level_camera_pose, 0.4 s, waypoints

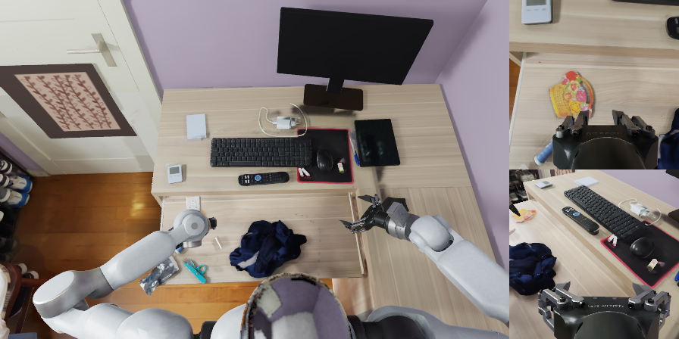R 295 1124 428, -52 68 52, 65 -8 75, 102. L -188 1246 422, 1 93 36, 100 -3 5, 40. Camera 1314, -1 89 46, 100 1 0
R574781357448568552565492575102 L453812355501593536600497505040

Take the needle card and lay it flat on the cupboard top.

R574781357448568552565492576102 L453812355501593536600496505034
